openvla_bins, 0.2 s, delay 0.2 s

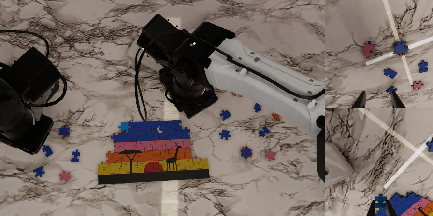R 40 -17 865, -6 26 96, 54 82 -19, 14. L -246 56 822, -2 33 95, 92 38 -11, 32. Camera 859, 2 -32 -95

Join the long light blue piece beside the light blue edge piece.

113 140 128 128 125 117 30 128 128 128 128 128 128 89
